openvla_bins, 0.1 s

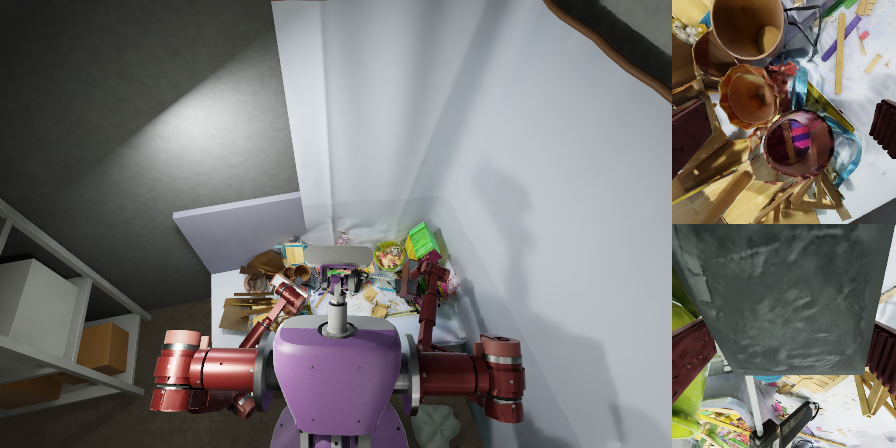R 305 294 1667, -18 41 89, -18 88 -44, 82. L -170 286 1537, 8 19 98, 83 53 -18, 92. Camera 1631, -1 -56 -83

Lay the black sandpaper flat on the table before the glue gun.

113 129 121 127 127 124 197 128 128 128 128 128 128 255
